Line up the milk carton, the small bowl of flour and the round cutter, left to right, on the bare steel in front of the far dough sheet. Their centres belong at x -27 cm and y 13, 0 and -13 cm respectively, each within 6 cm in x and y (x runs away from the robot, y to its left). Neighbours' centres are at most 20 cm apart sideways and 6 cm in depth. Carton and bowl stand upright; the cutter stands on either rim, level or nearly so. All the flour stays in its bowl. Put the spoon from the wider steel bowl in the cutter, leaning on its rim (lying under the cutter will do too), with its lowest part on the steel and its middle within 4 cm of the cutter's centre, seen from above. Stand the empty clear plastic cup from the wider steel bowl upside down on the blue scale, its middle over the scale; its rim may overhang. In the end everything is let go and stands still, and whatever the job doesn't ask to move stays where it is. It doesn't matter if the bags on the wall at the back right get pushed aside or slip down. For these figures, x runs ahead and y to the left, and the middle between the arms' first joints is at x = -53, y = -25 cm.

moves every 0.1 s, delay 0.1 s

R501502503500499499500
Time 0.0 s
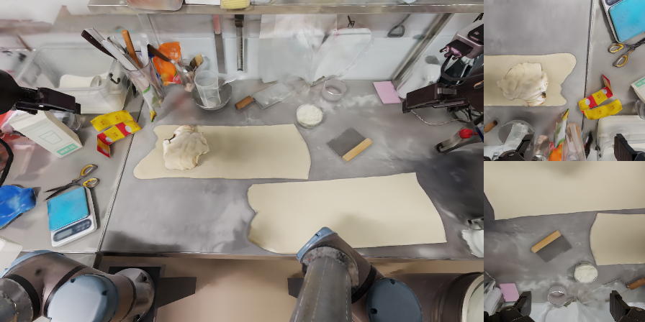C562 R593589330500589547400499502087 L400591331501589546400500504088

R505508512498495498500
R509518526496490496500
R512533544493484493500
R512548563491477490500
R507566580489471487500
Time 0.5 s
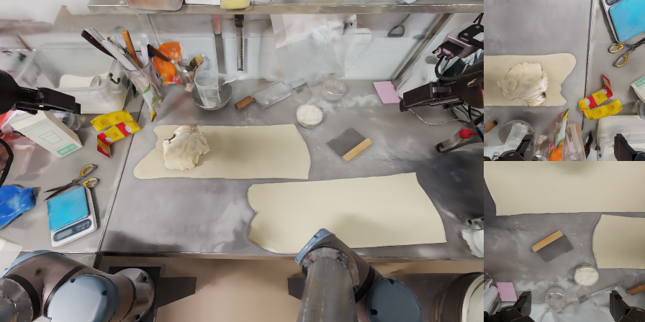C562 R596596339499591542401504489087 L400591331501589546400500504088

R497584594488466485500
R493570576491473488500
R481584582491470486500
R466598584490468485500
R469581566492474487500
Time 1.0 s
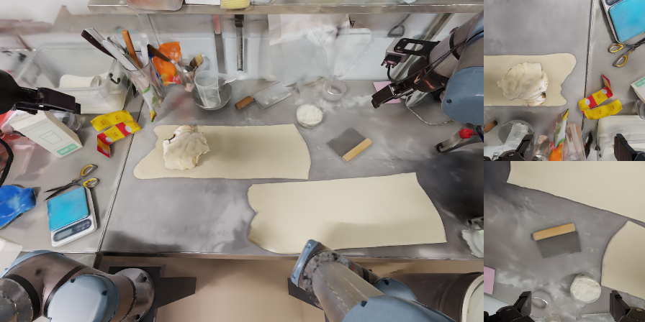C562 R595617361500595532409514461087 L400591331501589546400500504088

R456596569492471486500
R444608565492469485500
R452587550494475488500
R442597547493473487500
R437599540494473486500
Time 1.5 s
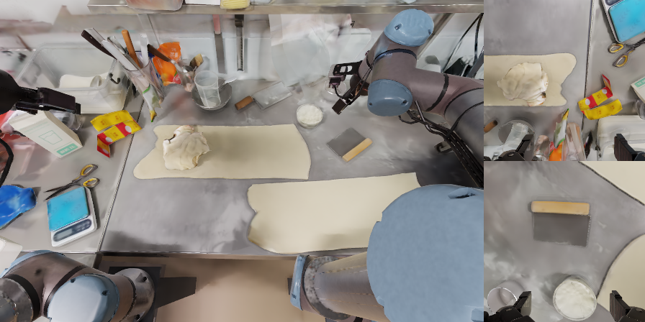C562 R581645381505597525427521435087 L400591331501589546400500504088

R434601534494473486500
R438593526495476488500
R450573517496481490500
R466549510498488494500
R480529505499493496500
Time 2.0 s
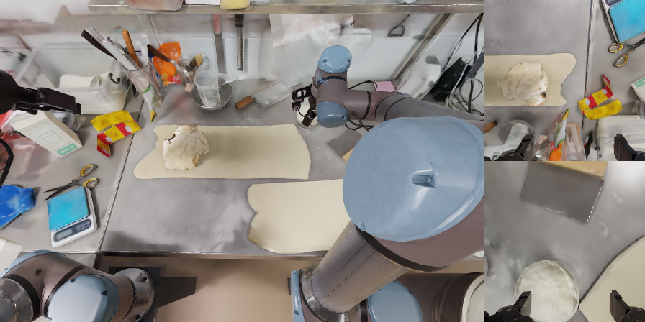C562 R564672389512597521448524418087 L400591331501589546400500504088

R489515503499496498500
R495507502
R497504501
R499501501
hold
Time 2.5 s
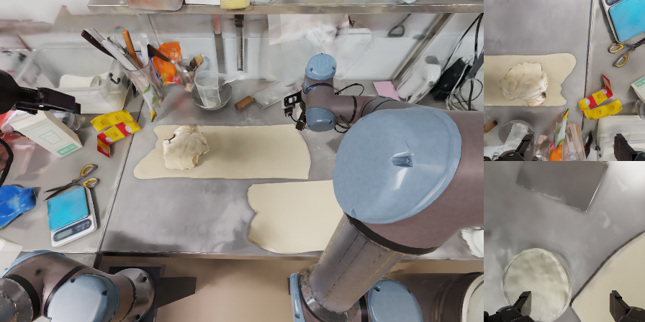C562 R562676390513597521451525417087 L400591331501589546400500504088

hold
hold
hold
hold
hold
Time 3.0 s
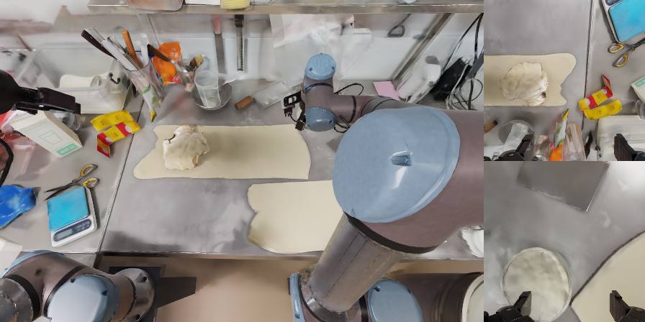C562 R562676390513597521451525416087 L400591331501589546400500504088

hold
hold
hold
hold
hold
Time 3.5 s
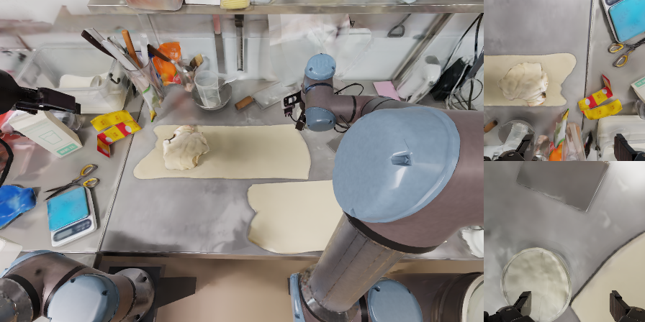C562 R562676390513597521451525416087 L400591331501589546400500504088

hold
hold
hold
hold
hold
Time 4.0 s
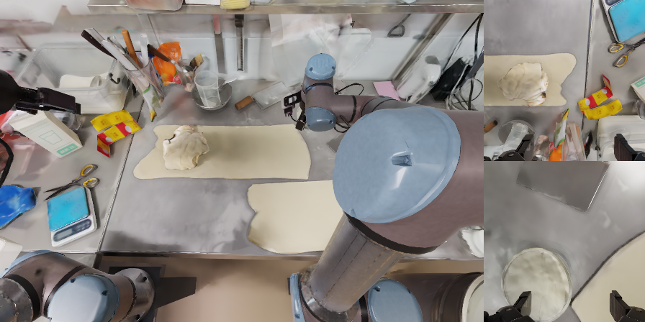C562 R562675390513597521451525416087 L400591331501589546400500504088

R500502500500500500460
R500504499500500500460
R500506499500500500460
R500508499
R500510499500500500460
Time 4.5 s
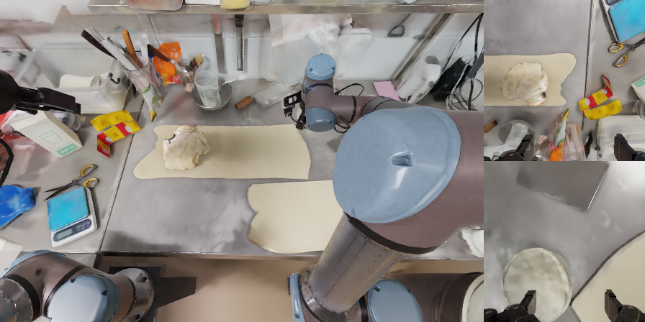C562 R562676390513597521451525417064 L400591331501589546400500504088

R501512499500500500460
R501515500500500500470
R502517501500500500473
R502518502500500500478
R502518502500500500489
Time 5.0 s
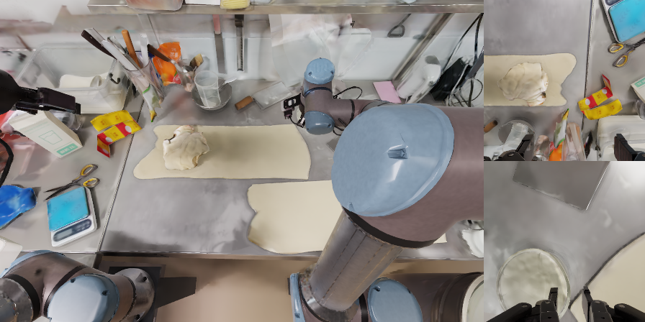C562 R562679390513597522451525417022 L400591331501589546400500504088

R502516502
R502515502
R501511501
R501508501
R500506500499500500480
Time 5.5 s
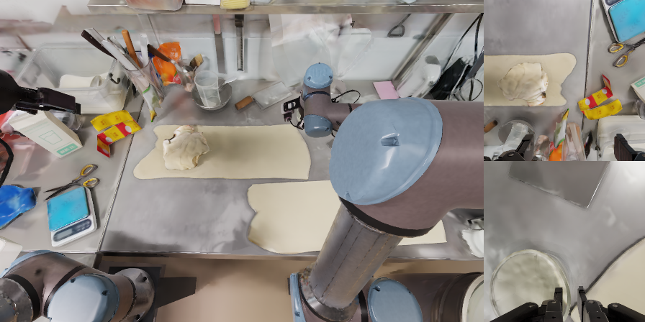C562 R562683391513597522451525417019 L400591331501589546400500504088

R500504500499500500480
R500503500499500500480
R500502500
R500501500500500500489
R500501500500500500495
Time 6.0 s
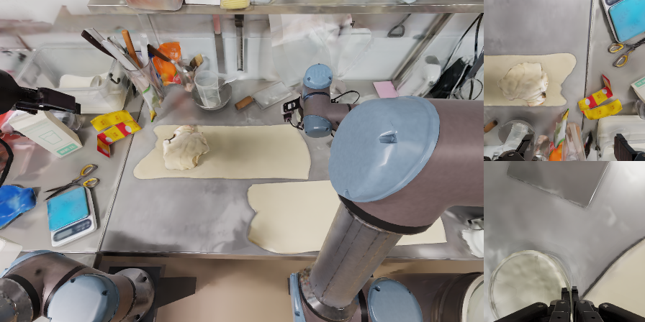C562 R562684391513597521451525417004 L400591331501589546400500504088

R499493497500500500495
R498485494500500500495
R491472480
R485461467
R478453453
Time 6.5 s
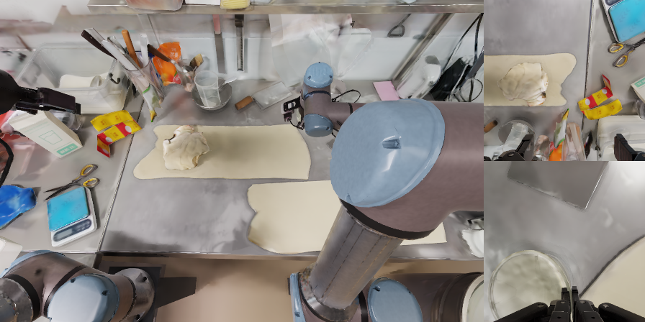C562 R561680388513597521451525417004 L400591331501589546400500504088

R473448442
R470446436
R477458449
R476458447
R476457445
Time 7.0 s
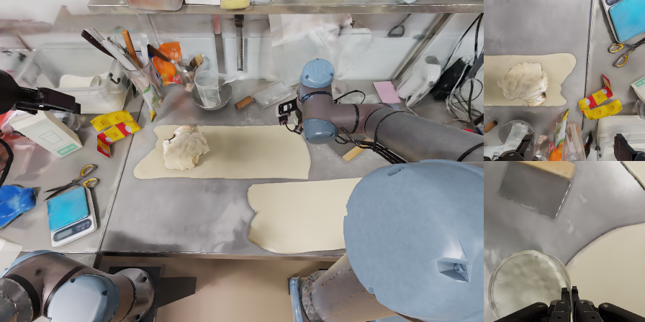C562 R553666372513597521451525417004 L400591331501589546400500504088

R473453439
R471450436
R471450436
R475457444
R479464453
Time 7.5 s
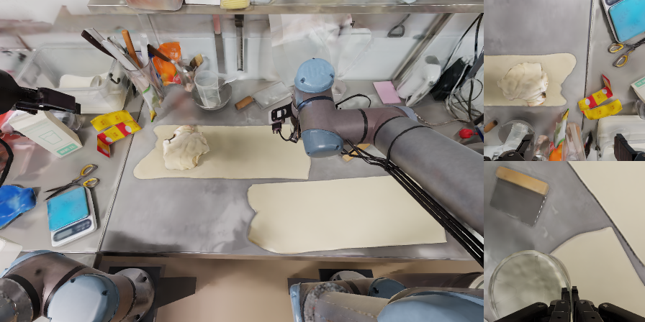C562 R545652355513597521451525417004 L400591331501589546400500504088

R486475468
R492484480
R496491489
R498495494
R499498497
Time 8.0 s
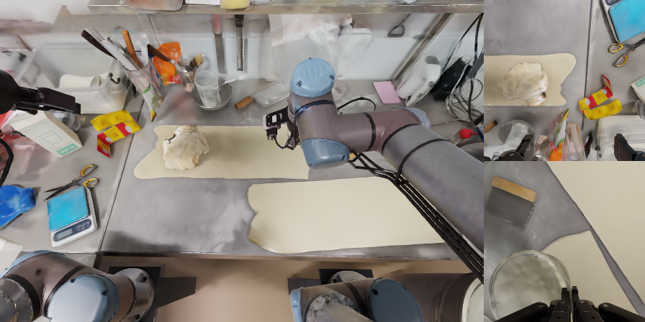C562 R541646347513597521451525417004 L400591331501589546400500504088

R500499498
hold
hold
hold
hold
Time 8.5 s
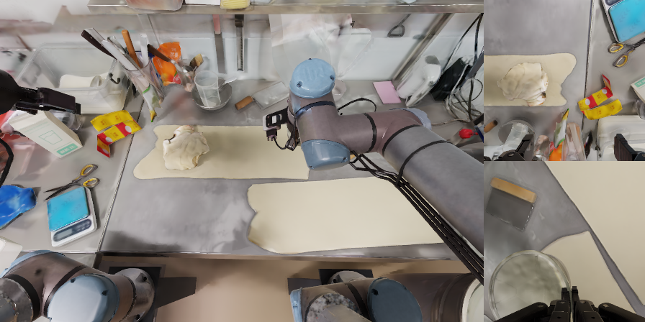C562 R541645346513597522451525417004 L400591331501589546400500504088

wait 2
R493502501500497500495
R473507500500491500495
R442515497499481500495
R406525490499469500495
R371534478499457500495
R390529479500464500495
R371536463500457500495
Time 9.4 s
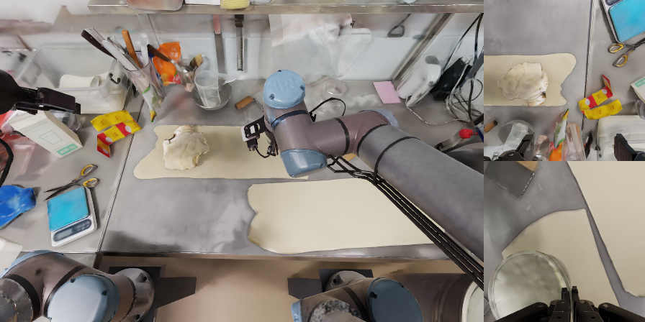C562 R514653343506597524479525405004 L400591331501589546400500504088

R404527469500468500495
R383535449500460500495
R411527458500470500495
R390536435500461501495
R416528448500471501495
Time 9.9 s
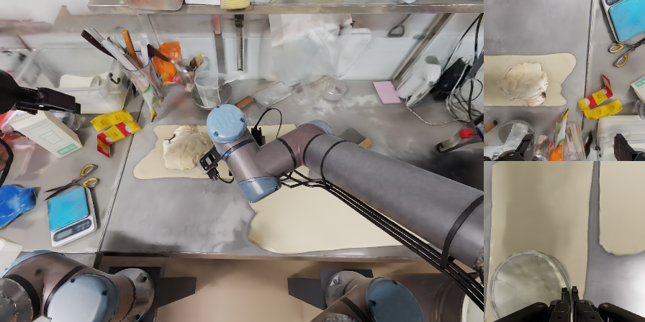C562 R486661332498597525511525404004 L400591331501589546400500504088

R400536425500463501495
R394542407500459500495
R415534421500466500495
R417536412500465500495
R429533416500469500495
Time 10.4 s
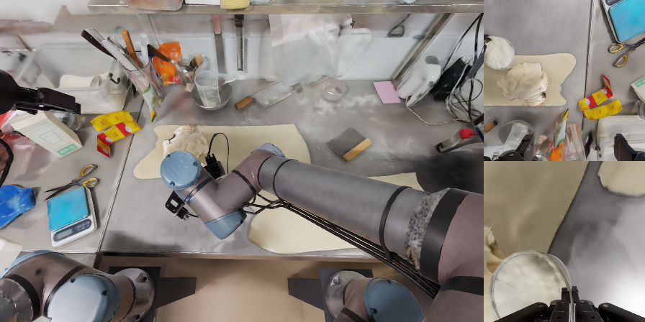C562 R457672310488597522546525415004 L400591331501589546400500504088

R443528428500474500495
R460520448500482500495
R476512467500489500495
R487506482500494500495
R493503491500497500495
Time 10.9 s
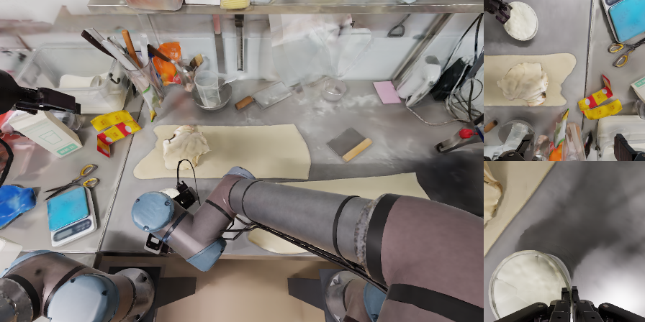C562 R443678293484597519563525426004 L400591331501589546400500504088

R496502496
R498501498
hold
hold
hold
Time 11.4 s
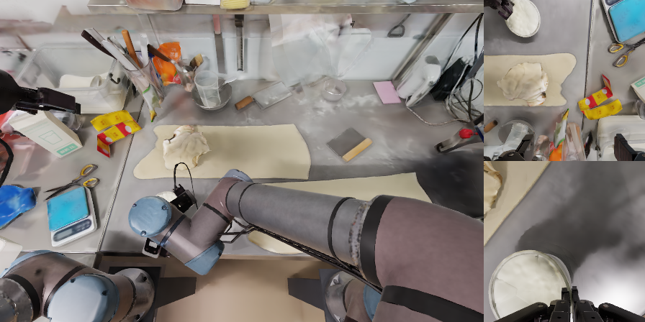C562 R442679292484597519564525427004 L400591331501589546400500504088

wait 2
R500504501
R500508501
R500511501
R501513501
R502514500
R502514500
R502510499
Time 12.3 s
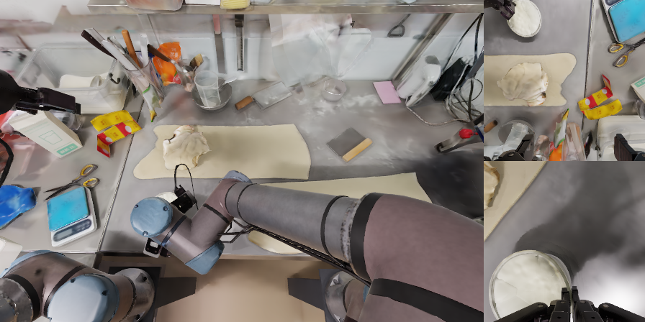C562 R442682292484597519564525427004 L400591331501589546400500504088

R501507499
R501504499
R501503499
R501502499500500500514
R502502499500500500511
